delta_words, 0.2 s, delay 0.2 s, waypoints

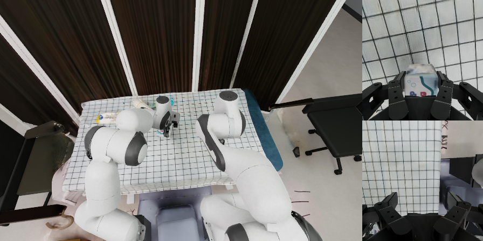R 163 866 483, -1 100 -2, 7 -2 -100, 85. L -116 1099 675, 0 100 -1, -10 -1 -99, 51. Camera 1167, -2 82 57, 100 2 0

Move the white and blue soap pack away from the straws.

L right 14 down 24 near 6 ccw 3 close 40
